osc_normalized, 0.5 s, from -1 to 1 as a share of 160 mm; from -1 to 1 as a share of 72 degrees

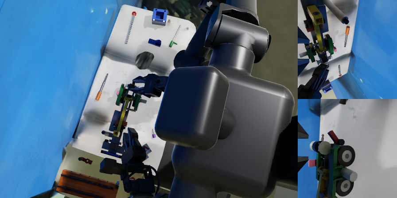R 258 -131 99, 76 9 -64, -12 99 0, 30. L 213 66 159, 46 -73 -50, -33 -66 67, 27. Camera 124 99 1150, 6 -18 -98, -95 -32 0

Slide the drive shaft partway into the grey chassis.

[0.336, 0.138, 0.123, -0.126, 0.032, 0.424, 0.47, 0.000, 0.000, 0.000, 0.000, 0.000, 0.000, 0.46]
